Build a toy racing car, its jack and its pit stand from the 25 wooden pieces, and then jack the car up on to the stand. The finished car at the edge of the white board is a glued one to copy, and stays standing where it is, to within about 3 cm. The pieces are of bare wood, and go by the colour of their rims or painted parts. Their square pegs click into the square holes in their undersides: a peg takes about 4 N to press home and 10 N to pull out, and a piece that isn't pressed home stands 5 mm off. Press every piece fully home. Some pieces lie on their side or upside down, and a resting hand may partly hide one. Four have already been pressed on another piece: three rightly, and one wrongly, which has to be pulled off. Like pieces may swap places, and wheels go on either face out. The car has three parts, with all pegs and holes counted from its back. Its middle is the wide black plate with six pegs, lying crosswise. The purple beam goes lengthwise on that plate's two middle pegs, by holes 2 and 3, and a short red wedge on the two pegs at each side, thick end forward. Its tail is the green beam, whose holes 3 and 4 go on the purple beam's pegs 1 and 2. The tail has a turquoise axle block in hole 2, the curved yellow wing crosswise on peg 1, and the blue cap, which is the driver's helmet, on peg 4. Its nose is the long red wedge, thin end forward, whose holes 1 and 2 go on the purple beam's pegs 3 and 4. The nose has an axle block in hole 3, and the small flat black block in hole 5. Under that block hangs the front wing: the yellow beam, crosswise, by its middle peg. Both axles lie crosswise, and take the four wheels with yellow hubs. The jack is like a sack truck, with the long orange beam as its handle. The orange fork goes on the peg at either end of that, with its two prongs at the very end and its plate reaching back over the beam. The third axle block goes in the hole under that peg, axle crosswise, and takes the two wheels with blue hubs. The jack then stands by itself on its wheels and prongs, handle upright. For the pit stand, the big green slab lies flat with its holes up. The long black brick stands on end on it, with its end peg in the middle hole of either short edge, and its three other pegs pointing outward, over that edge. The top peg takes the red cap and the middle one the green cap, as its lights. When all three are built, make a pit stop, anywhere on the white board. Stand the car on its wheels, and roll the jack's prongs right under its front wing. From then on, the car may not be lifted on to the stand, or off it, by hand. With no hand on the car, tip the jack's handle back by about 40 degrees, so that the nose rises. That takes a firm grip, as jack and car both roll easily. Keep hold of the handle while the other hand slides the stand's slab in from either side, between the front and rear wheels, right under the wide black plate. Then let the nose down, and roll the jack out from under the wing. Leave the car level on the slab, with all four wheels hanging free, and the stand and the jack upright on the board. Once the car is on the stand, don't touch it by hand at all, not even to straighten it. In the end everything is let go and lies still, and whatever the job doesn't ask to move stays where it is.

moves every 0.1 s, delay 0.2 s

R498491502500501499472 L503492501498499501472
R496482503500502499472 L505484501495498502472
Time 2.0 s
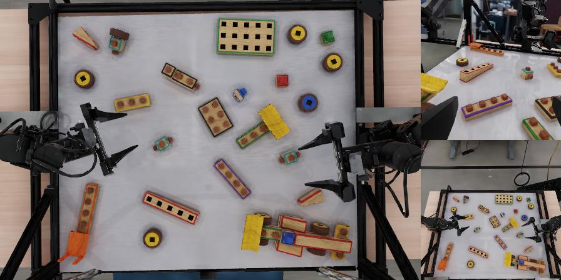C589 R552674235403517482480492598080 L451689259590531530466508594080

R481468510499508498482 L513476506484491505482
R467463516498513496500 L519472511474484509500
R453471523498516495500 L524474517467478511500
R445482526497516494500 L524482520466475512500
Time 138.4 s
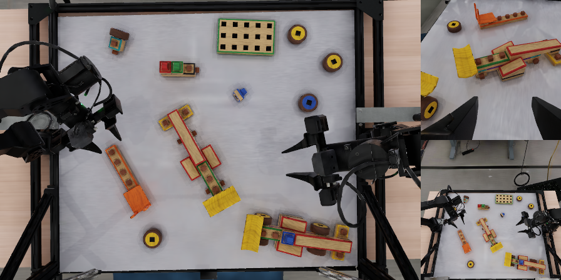C589 R540665238423562485481500598045 L441678251543570443584491553069

L519467486493498493500
L523496468488501495500
L518528461488504499500
L511543464491505502500
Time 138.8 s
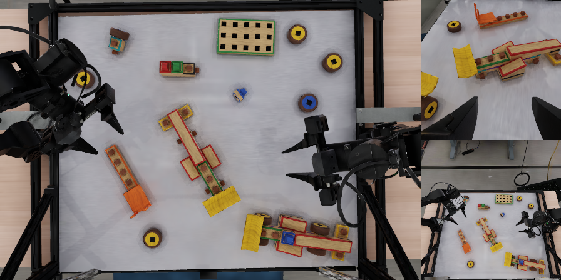C589 R540665238423562485481500598045 L449665247552561440581487557072

L503552465493505504500
L499552465494504503500
L494550464495504503500
L491548464496504503500
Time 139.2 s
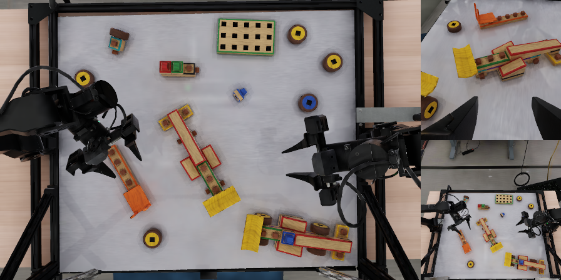C589 R540665238423562485481500598045 L452683233546555430585495553072

L493534471497502502500
L496521477498501500500
L498514480498500500500
L498514479498501500500
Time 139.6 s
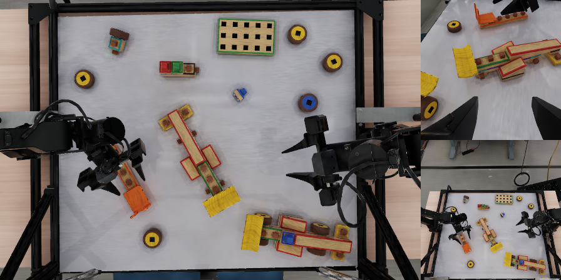C589 R540665238423562485481500598045 L449697221543552426587499550072

L499509488
L499504496
hold
hold
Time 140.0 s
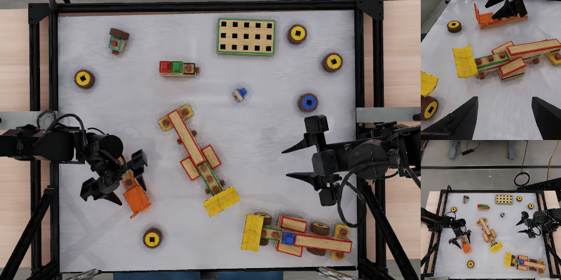C589 R540665238423562485481500598045 L449701215542551425587501549072

hold
L503503495
L506506490
L509510484
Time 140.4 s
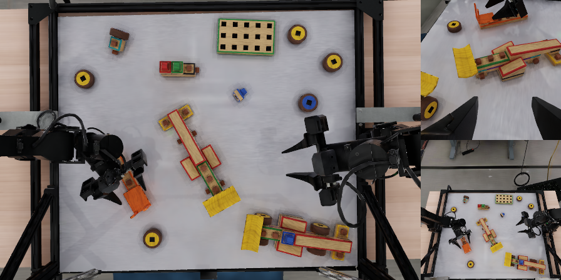C589 R540665238423562485481500598045 L449701215542551425587500549072

L511512481
L509510485
L506507490
L503503495500499500460
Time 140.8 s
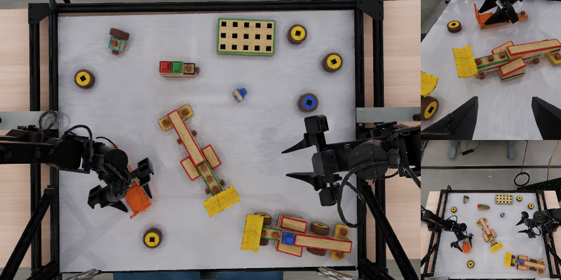C589 R540665238423562485481500598045 L453705208542550425587500549072

L502501498500499500460
L500501500500499500460
L500501501500500500460
L500500500500500500460
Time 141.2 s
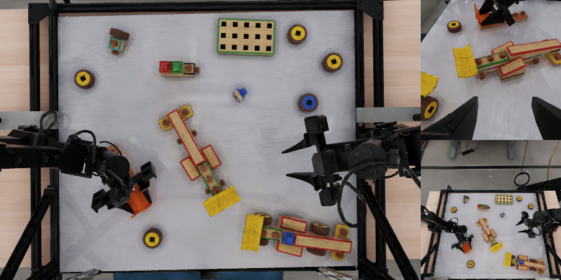C589 R540665238423562485481500598045 L454706207543550425587500550052

L500500500500500500460
hold
hold
hold
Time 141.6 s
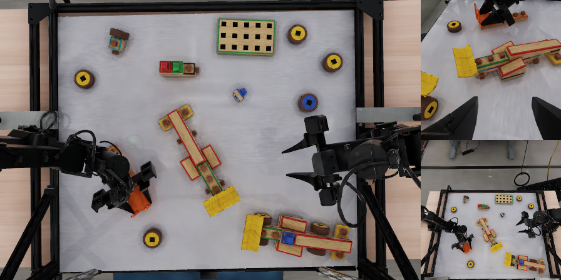C589 R540665238423562485481500598045 L454706207543550425587500550052

hold
R496491502500501501517
R491482503500501501517
R474474508500504503510
R459472513499506504500
R448476519499507505500
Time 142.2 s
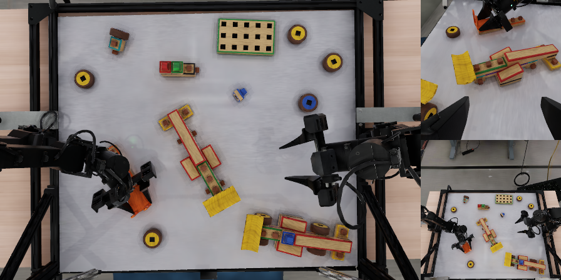C589 R536659240422561487483500599061 L454706207543550425587500550052

R444479523500507505500
R443486528500507505500
R443490531500507505500
R445497535500507505500
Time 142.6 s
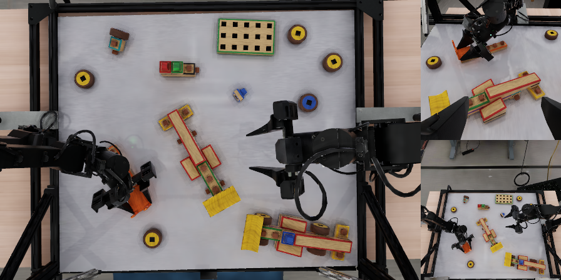C589 R513651248417555495494500600061 L454706207543550425587500550052

R446500537500507505500
R449505541501507505500
R451507543501507505500
R455512545501506505500 L502490500
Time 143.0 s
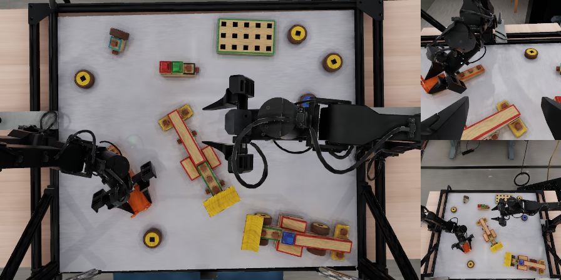C589 R491652263413550504504500600061 L454706207543550425587500550052

R457514547501506505500 L505480500
R461519549501506504500 L517464505501499499490
R464521549502507504500 L527454510502498498490
R468525551502507504500 L531447518502496498490
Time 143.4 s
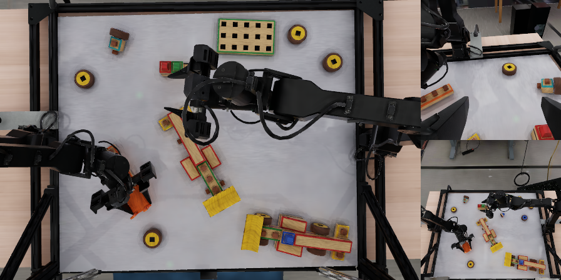C589 R473659281411544512513499599061 L456699208543551426586500550052

R470528551502506504500 L530446524502496498490
R474531551502506504500 L526447533503495498490
R477533550502506504500 L522449537504495497490
R481531543501505503500 L516452543504493497490
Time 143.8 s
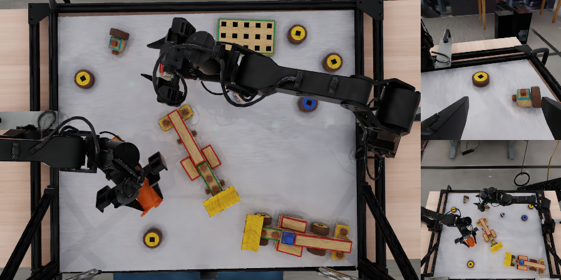C589 R460671301411539521522498597061 L468679217548553430583497555052

R483529536501504502500 L513454547503493498490
R487522522 L507458551503493498490
R490516512 L503461553504492497490
R494506504 L498467556504491497490
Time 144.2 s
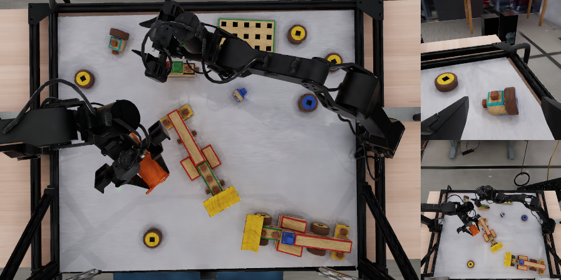C589 R453683316411536527528497596061 L473661236556555438577492563052

R498501501 L495471559504491497490
L490479562503491497490
L487485562503490497490
L483495562503490497490
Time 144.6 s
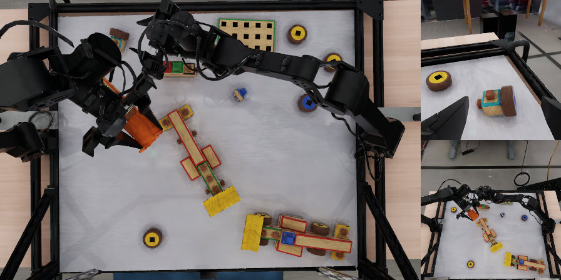C589 R452685316411536527528497596061 L470650260565556449568485571052

L481501562503490497490
L478510560502490497490
L476516558502489496490
L474525553502490496490
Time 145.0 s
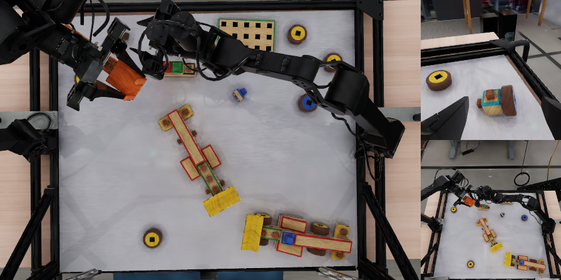C589 R452685316411536527528497596061 L461650285573556461557480580052

L472531549501490496490
L471539542501491497490
L471544537501491497490
L473550528500492497490
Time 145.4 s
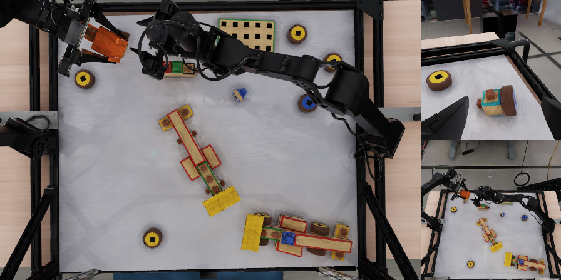C589 R452685316411536527528497596061 L449663305581553473544477587052

L474553523500493497490
L480550514500495498490
L486546508500496498490
L494533504
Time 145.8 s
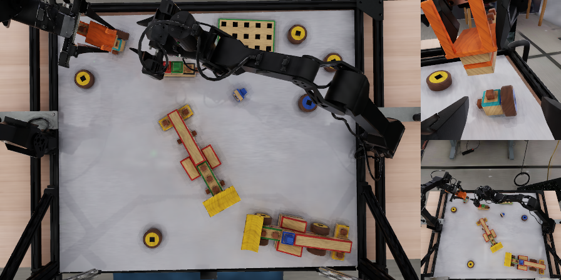C589 R452685316411536527528497596061 L439684314584551481535476590052

L498522502
L501509501
L501503500
hold
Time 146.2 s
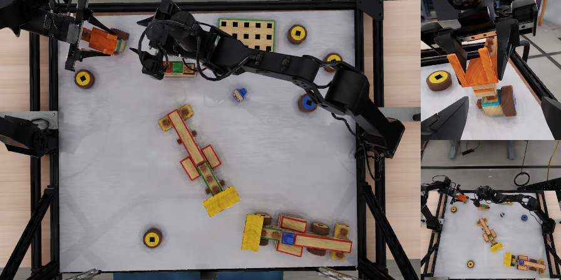C589 R452685316411536527528497596061 L437694315585550482533476591052

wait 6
L500500501
L500501501501499501490
L500502501
L500503500
L500503501
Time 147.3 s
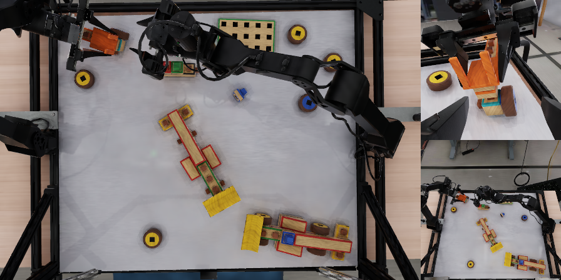C589 R452685316411536527528497596061 L437694315585550484532475591052

L500504501
L500504501
L500504501
L500503500
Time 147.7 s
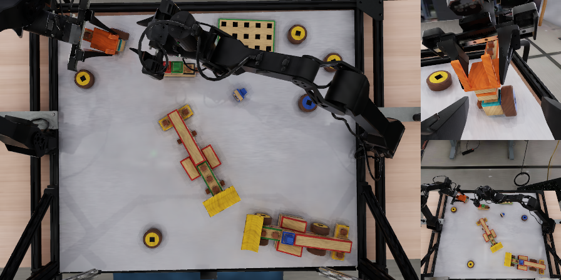C589 R452685316411536527528497596061 L437696316585550484532475591052

hold
hold
hold
hold
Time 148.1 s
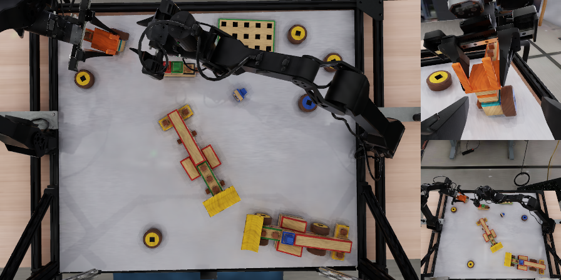C589 R452685316411536527528497596061 L437696316585550484532475591052

hold
L500503501
L500506501
L500508501501500501490
L500510501501499503490
L498507501500500500490
L497503501497502495490
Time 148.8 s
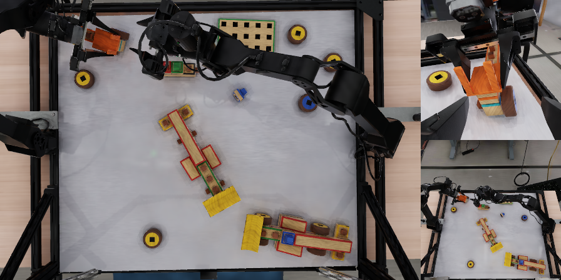C589 R452685316411536527528497596061 L438698316585550484532474591052

L498503500499501498490
L500503499500499503490
L500501499500499504490
L499497500
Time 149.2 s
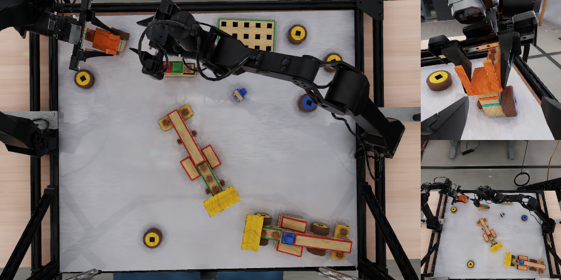C589 R452685316411536527528497596061 L438698316587547483532474591052

L499498500
hold
hold
hold
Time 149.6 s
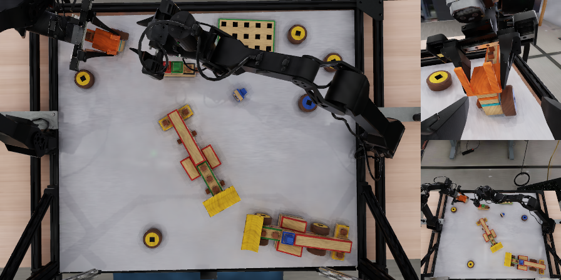C589 R452685316411536527528497596061 L437698316585550483533474591052

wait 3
R502493496499500497510 L500492500
R503487491499499494510 L500485500
R515494476497499483507 L500474501
R525504462496498474500 L500468501
R537515456496497470500 L501473500
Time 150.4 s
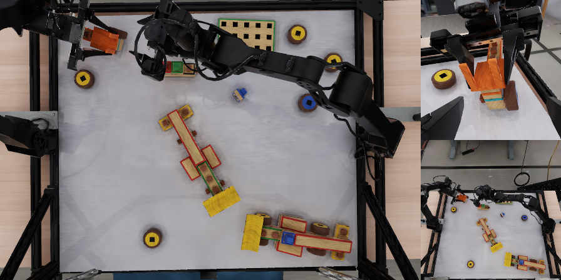C589 R454681313414545525526496596071 L437693316585550483533475591052

R543521456497496469500 L500482500
R548524460499496470500 L500491501
R550524463499495471500 L500496500
R553523465500494473500
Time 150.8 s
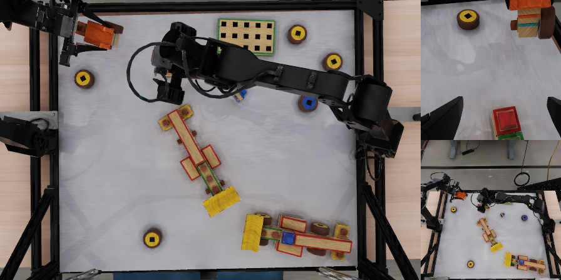C589 R472689295440578519518490598071 L437685316585550483533476591052

R555521468500494473500
R558520471501494473500
R559517473501493474500
R561517475502492474500
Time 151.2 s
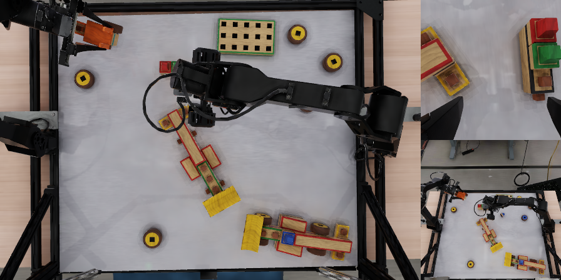C589 R495696282471594516504485599071 L437685316585550483533475591052

R562514478502492473500
R564513481502491472500
R565510483502490473500
R566509486503489472500
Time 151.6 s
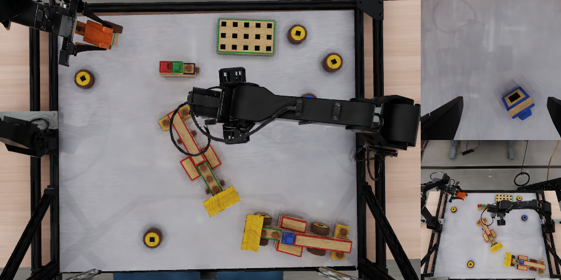C589 R521700274505598518486483598071 L437685316585550483533475591052

R567507489503489471500
R566506494503488470500
R567505497503487470500
R557508504502487472500
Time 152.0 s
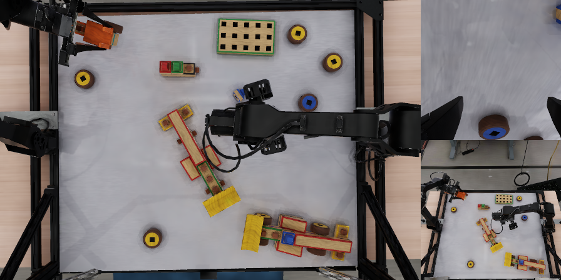C589 R548702270538589526465488593071 L437685316585550483533475591052

R547510510502488474500
R523511513501493484500
R507511513501497492500
R499506508
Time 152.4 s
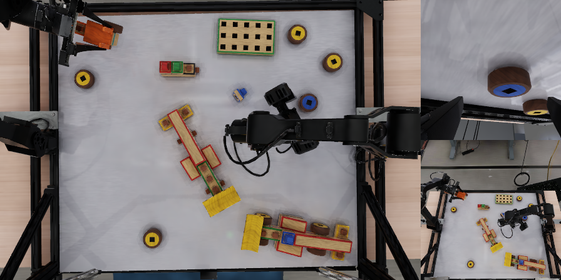C589 R567704274560571536449500586071 L437685316585550483533475591052

R500502503
hold
hold
hold
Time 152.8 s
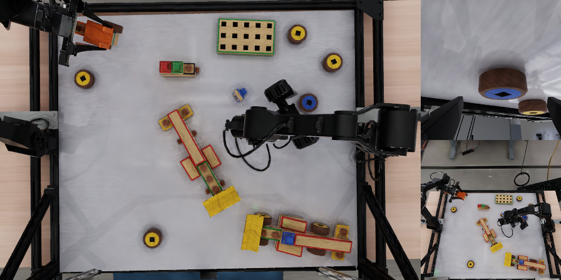C589 R567706276561570536449500586071 L437685316585550483533475591052

hold
R507507504
R513515507
R515517508
R512514507
R507508504500500500460
R502502501500500499460
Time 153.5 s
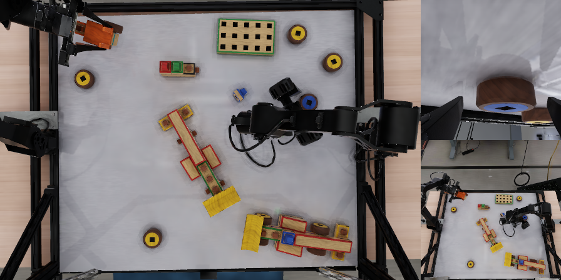C589 R572711279561570536449501586071 L437685316585550483533475591052

R500500500500500499460
R500500500500500500460
R500500500500500500460
R501500500500500500460
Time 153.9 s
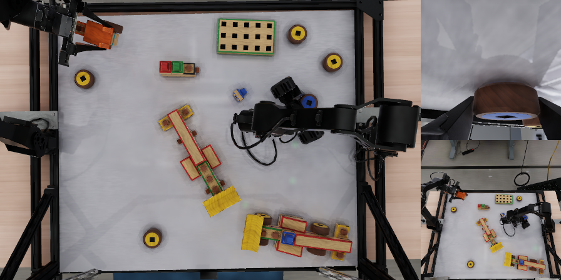C589 R572712279562570536449501586051 L437685316585550483533475591052

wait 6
R499490500 L504492498495499502490
R498481500500499501490 L507484496489497503490
R482470499500498508490 L516483490477493509490
R468463498499498515490 L522487484466489514490
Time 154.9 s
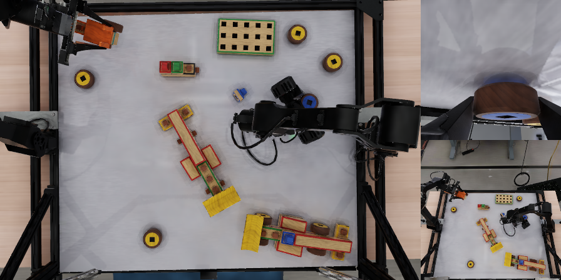C589 R572709279561570536449500586051 L439681315584550482532481593052

R453462497498496522490 L526490480461486518490
R448464495498495525490 L526493478459485520490
R444466492498494528490 L527496476461484522490
R443467491498493529490 L527497475462483523490
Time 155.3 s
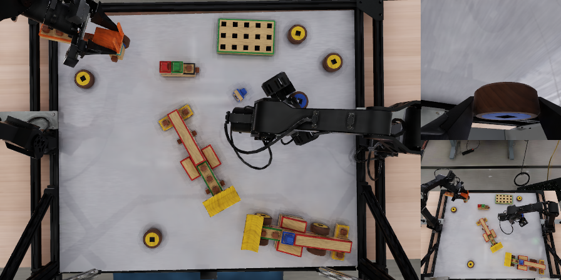C589 R555695278539585537446489583051 L448677308578555470512535593052

R443466489498492529490 L526498473464482524490
R442466487498492529490 L525498472465481526490
R443466485498492528490 L524499471467480528490
R444465485498491528490 L524499470469480528490
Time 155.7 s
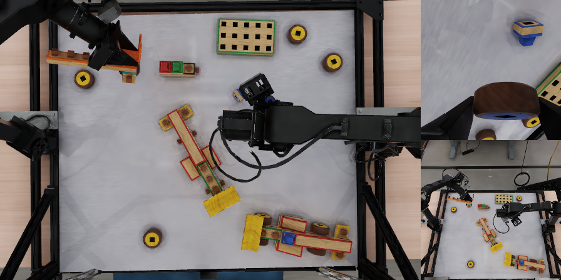C589 R531683273499594535446470579051 L459676298568560458473574562052

R445466483498491528490 L523500468471479529490
R445467481499491527490 L522500467472478530490
R450475481499493522490 L522500465475478530490
R456483483499494517490 L522500463477478530490
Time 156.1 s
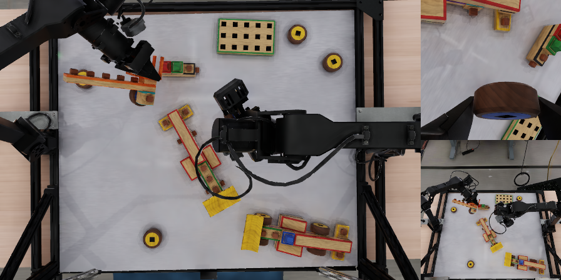C589 R508671266460587529451453574051 L469675285557566451432571516052

R469495488499496510490 L521500464481481526490
R479501493500498505490 L520499466485483522490
R490502496 L515499474491490513490
R497501499 L512499482496495507490
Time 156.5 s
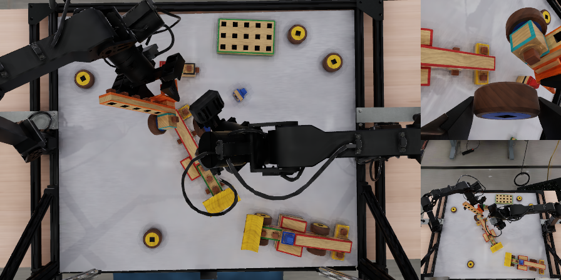C589 R494668260445580525456447572051 L478675271547570446412542477052

L506501492499498502490
L502501498
hold
hold
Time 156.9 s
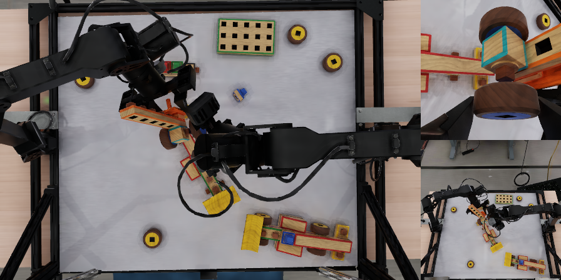C589 R493668260445579525456446572051 L481675266546570446411536471052

hold
hold
R497501499500500499490
R494500499499501498490
R495502499
